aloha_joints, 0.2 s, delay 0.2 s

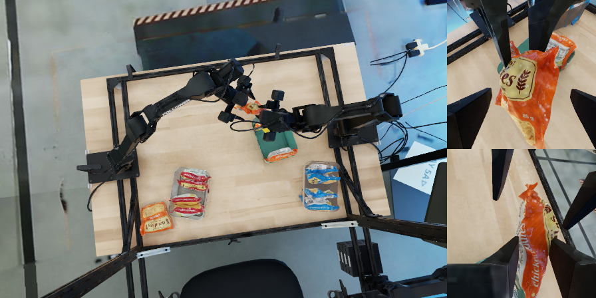R joints -1 79 68 -41 28 0, 86 -103 236, 48 54 -69, 88 -30 37, 26. L joints 23 122 122 -57 35 52, 105 -59 238, -36 -62 -70, -79 60 -12, 79. Camera -209 74 1448, 15 -2 -99, -15 -99 0
[0.406, 2.131, 2.123, -1.001, 0.609, 0.901, 0.99, -0.015, 1.378, 1.188, -0.716, 0.488, -0.004, 0.33]

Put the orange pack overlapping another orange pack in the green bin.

[0.421, 2.114, 2.130, -1.035, 0.617, 0.919, 1.00, 0.009, 1.355, 1.217, -0.775, 0.503, 0.018, 0.00]
